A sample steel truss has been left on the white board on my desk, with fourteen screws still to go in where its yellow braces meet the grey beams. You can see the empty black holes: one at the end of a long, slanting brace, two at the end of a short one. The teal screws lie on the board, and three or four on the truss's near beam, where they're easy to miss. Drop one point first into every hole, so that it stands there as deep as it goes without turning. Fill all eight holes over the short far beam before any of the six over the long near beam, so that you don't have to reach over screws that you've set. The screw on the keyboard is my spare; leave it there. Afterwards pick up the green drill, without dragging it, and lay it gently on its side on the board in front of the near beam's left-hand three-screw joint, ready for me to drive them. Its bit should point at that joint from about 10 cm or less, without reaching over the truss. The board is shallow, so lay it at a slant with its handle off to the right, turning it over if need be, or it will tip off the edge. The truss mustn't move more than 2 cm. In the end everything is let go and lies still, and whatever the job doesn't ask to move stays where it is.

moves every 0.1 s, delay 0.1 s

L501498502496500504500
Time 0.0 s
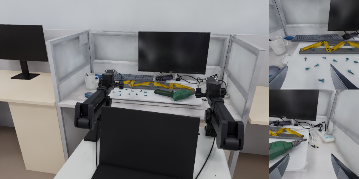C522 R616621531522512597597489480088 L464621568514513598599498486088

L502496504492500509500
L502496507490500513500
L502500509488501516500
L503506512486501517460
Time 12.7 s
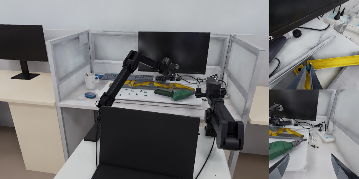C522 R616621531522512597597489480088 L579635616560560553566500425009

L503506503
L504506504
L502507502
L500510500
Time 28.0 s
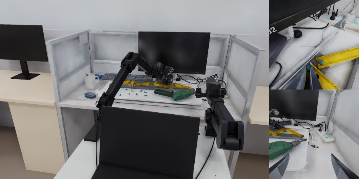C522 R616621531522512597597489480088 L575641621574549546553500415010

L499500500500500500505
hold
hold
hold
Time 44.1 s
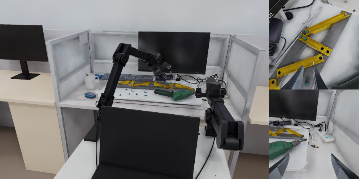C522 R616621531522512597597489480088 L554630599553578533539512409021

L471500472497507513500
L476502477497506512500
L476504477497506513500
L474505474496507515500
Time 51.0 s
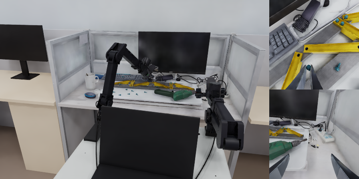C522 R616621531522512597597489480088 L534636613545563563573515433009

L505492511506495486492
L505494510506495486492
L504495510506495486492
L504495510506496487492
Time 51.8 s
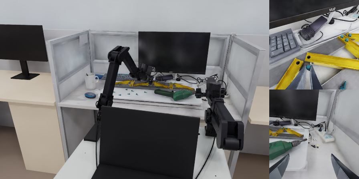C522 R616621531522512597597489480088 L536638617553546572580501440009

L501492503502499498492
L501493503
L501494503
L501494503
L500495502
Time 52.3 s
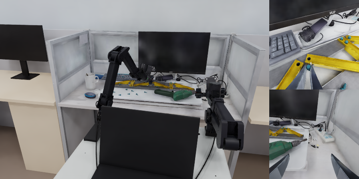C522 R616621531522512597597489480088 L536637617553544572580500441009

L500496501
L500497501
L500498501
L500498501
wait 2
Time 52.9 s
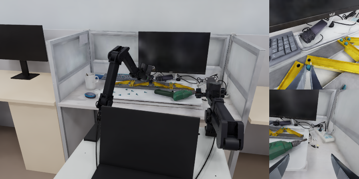C522 R616621531522512597597489480088 L536636617553544572580500441009

hold
L502499502
L503499505
L503501507
L502506506
L502508506
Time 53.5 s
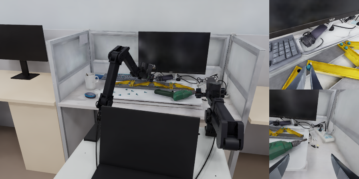C522 R616621531522512597597489480088 L538634620554542573581500441009

L503507506
L503507506
L502507503
L502507503
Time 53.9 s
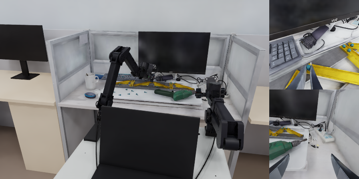C522 R616621531522512597597489480088 L539635622553542573581500441009

L503507504
L502508502
L501510500
L500512500
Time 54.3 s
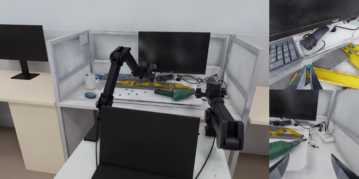C522 R616621531522512597597489480088 L539635624553542573581500441009

L500514500
L500513500
L500510500
L500511499
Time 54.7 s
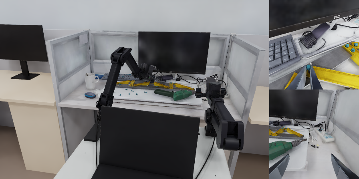C522 R616621531522512597597489480088 L540638624553543573581500441009

L500512499
L499511498
L499508498
L499506499
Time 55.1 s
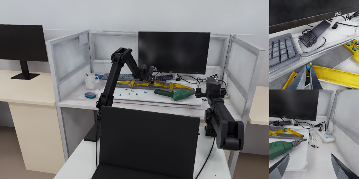C522 R616621531522512597597489480088 L540640624553543573581500441009

L500506499
L500506499
L500506498
L500505498
L500504499
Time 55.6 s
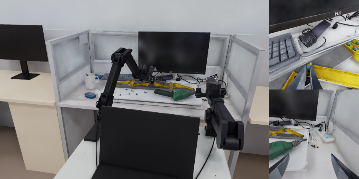C522 R616621531522512597597489480088 L540640624553543573581500441009

L499503499
hold
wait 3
L500500500500500500514
L500500500500500500508
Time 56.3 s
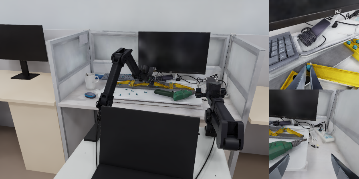C522 R616621531522512597597489480088 L540641624553543573581500441010

L500500500500500500505
hold
hold
hold
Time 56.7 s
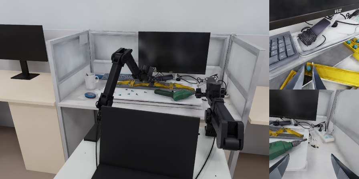C522 R616621531522512597597489480088 L540641623553543573581500441017

L499495498495498498500
L497490495489497497500
L491487487483495495500
L487484481481494494500
L483487474480494494505
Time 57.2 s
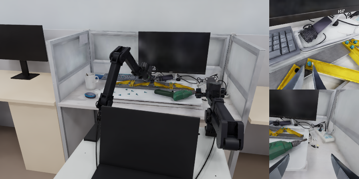C522 R616621531522512597597489480088 L536638620551554567584487447017

L480492469480493494505
L485497477486495496500
L484499476486495497500
L481499472484494496500
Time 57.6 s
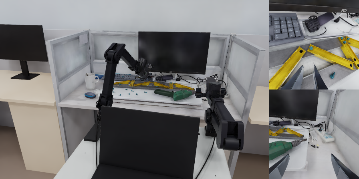C522 R616621531522512597597489480088 L530637610549564559587474457021

L485498477487495497500
L486499478486494497500
L483502473483492497500
L481502470480490497500
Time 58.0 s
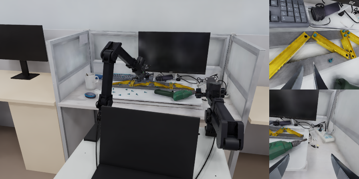C522 R616621531522512597597489480088 L523636601546573550589465470021

L481502471479489497500
L483504473479489498500
L484503475479489498500
L486502478480488499500
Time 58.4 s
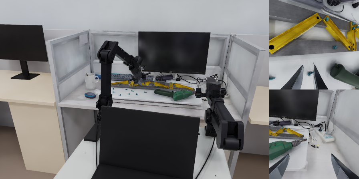C522 R616621531522512597597489480088 L516638591541584536591459493021

L487501479480488500500
L489502481481487500500
L489503482480487501500
L490504483480487502500
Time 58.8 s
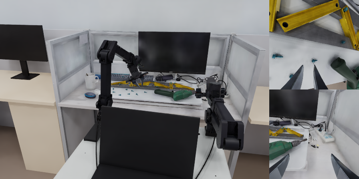C522 R616621531522512597597489480088 L511639584535591522591461516021

L490505483480487502500
L491505484481486503500
L491505485481486504500
L492504486481486504500
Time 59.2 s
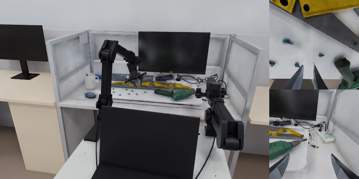C522 R616621531522512597597489480088 L508640579529596506588471539021

L493503487481487505500
L495502490487491503500
L496502490488491504500
L495502491487490505500
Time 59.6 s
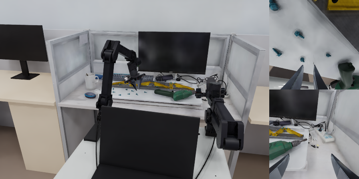C522 R616621531522512597597489480088 L506641576524597494583483554021

L496503491487491505500
L495503490488491504500
L495503490489491504500
L496502493492494503500
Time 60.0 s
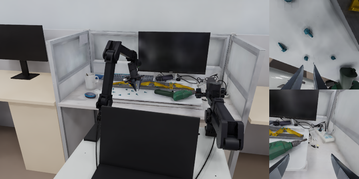C522 R616621531522512597597489480088 L504642574520597484577495564021

L498500495495497502500
L500499496
L500499497
L499500497
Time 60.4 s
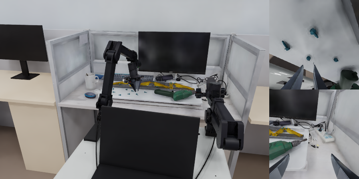C522 R616621531522512597597489480088 L504642573519597482576498565021

L499499497
L500499497
hold
hold
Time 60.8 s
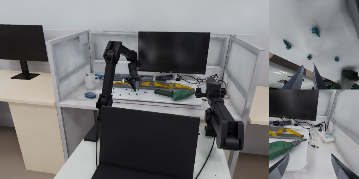C522 R616621531522512597597489480088 L504642572518596480575499566021

hold
L500507500500501500500
L501513500500503500500
L501516501
L501514501
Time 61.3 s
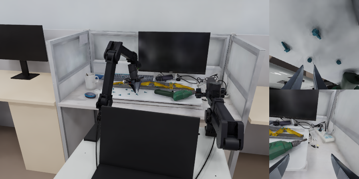C522 R616621531522512597597489480088 L504646572518596479576500565021

L500511501
L500508501
L500505501
L500503500
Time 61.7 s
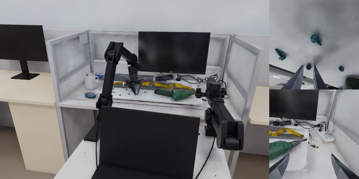C522 R616621531522512597597489480088 L504648573518596479576500565021

hold
hold
L500501500501500500479
L500501500501500500479
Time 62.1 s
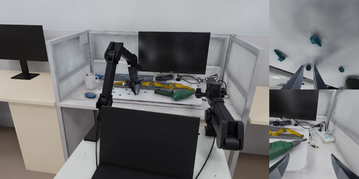C522 R616621531522512597597489480088 L504649573519596480576499565010

L498501500501501500490
L499501500500501500492
L499501500500500501492
L499501500500500501492
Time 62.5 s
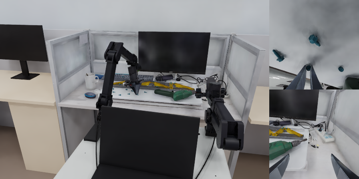C522 R616621531522512597597489480088 L504649573519596480576498565009

L501495502505502499492
L503489504511504498492
L508482514517507497492
L514477525521508496492
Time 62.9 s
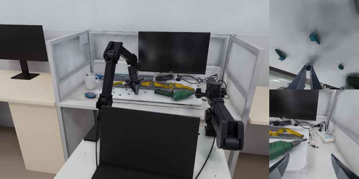C522 R616621531522512597597489480088 L504646574519598489579492561009

L518479533522508496492
L520480536522508497492
L515484528516506498492
L516486528516506498492
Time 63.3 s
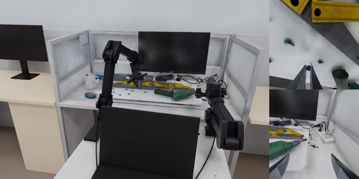C522 R616621531522512597597489480088 L511641584522597509584476549009

L517487532519508499492
L515489525515506499492
L514490526516506500492
L515490529518508500492
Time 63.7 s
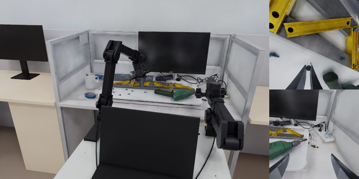C522 R616621531522512597597489480088 L515638592524594524587468538009

L518490533522510501492
L518490532523510501492
L516492528523510503492
L515492527522511503492
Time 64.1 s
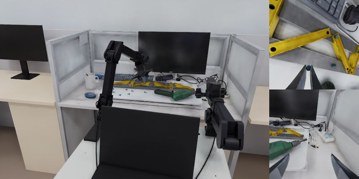C522 R616621531522512597597489480088 L521637603526586543591463518009

L514492526522511504492
L513492525522511505492
L512493522522511507492
L512492521522512508492
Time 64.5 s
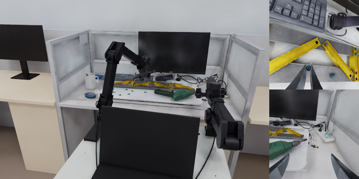C522 R616621531522512597597489480088 L524637609527577557594467500009

L511492520521512509492
L510492518518511509492
L508492513513508506492
L507493511511508506492
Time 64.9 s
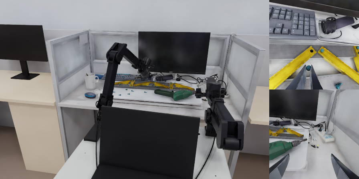C522 R616621531522512597597489480088 L527637615528567568596481479009

L506494510511508508492
L506495510511508508492
L506495510509508508492
L506495510508508507492
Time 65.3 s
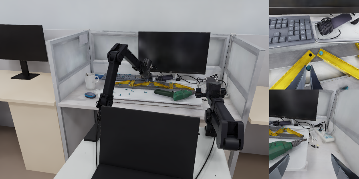C522 R616621531522512597597489480088 L528637617529564571595492469009

L506495509506506505492
L505492508505503502492
L504490506504501499492
L503490505504500498492
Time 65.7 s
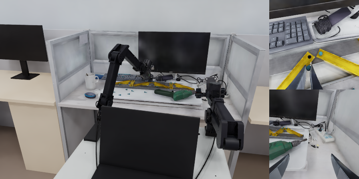C522 R616621531522512597597489480088 L529639618529564571593500463009

L503491505503500498492
L503492505503500498492
L502493503
L501495502
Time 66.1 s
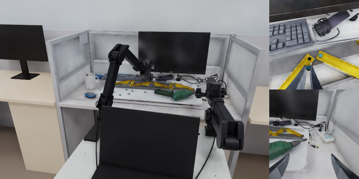C522 R616621531522512597597489480088 L530637619529562573593500463009

L501497501
L500498501
L500498501
hold
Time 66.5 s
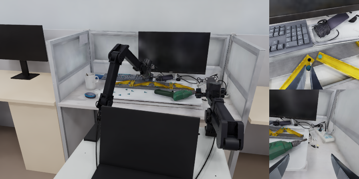C522 R616621531522512597597489480088 L530637619530561573593499463009

hold
L500499503
L501499506
L501501507
L500505507
L501507506
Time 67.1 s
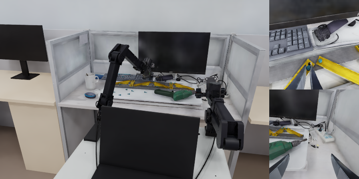C522 R616621531522512597597489480088 L531635622530560574593499463009

L501506504
L502506503
L502507504
L501507503
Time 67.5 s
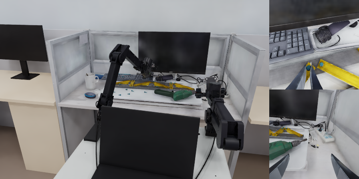C522 R616621531522512597597489480088 L532635624530560574593499463009

L500510500
L501511499
L501513499
L501513499
